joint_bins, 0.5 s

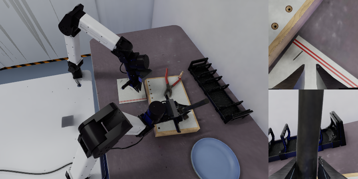R joints 24 118 55 59 21 18, 516 -135 123, 99 6 -9, 4 -96 -29, 21. L joints -34 104 76 -41 9 23, 333 52 76, 20 -32 -93, -84 -54 1, 12. Camera 209 -374 719, 13 55 -82, 97 -23 0

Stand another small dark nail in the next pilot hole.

143 106 113 116 155 203 0 126 167 182 44 97 127 35
